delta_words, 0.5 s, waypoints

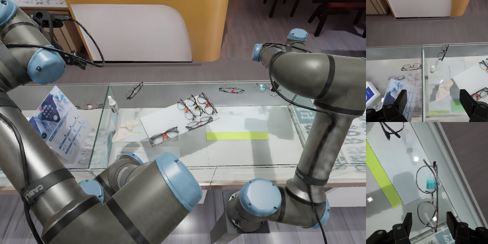R 501 863 835, 0 100 0, 43 0 90, 61. L -380 496 570, 0 87 49, 100 0 0, 88. Camera 916, 0 82 57, 100 0 0

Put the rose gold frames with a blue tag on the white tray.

R down 42 near 1 tipaway 0 open 4
